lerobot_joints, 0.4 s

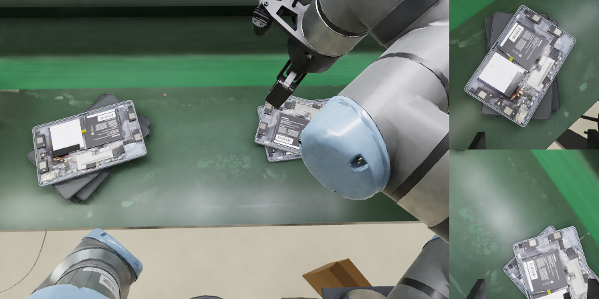R joints -48 -73 -114 -67 87 -14, 421 -123 285, 23 13 -96, 81 -58 12, 87. L joints -40 -67 -112 -97 75 88, 348 404 294, 13 -24 -96, -62 -77 11, 88. Camera 80 -4 747, 41 -2 -91, -2 -100 1
{"right_j1.pos": -47.8, "right_j2.pos": -73.4, "right_j3.pos": -114.3, "right_j4.pos": -67.3, "right_j5.pos": 86.6, "right_j6.pos": -13.8, "right_grip.pos": 99, "left_j1.pos": -40.0, "left_j2.pos": -67.3, "left_j3.pos": -111.9, "left_j4.pos": -96.7, "left_j5.pos": 75.2, "left_j6.pos": 88.5, "left_grip.pos": 100}

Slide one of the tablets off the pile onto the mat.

{"right_j1.pos": -45.3, "right_j2.pos": -77.5, "right_j3.pos": -113.3, "right_j4.pos": -65.6, "right_j5.pos": 86.6, "right_j6.pos": -18.8, "right_grip.pos": 99, "left_j1.pos": -41.5, "left_j2.pos": -69.6, "left_j3.pos": -112.5, "left_j4.pos": -95.2, "left_j5.pos": 77.7, "left_j6.pos": 92.0, "left_grip.pos": 100}
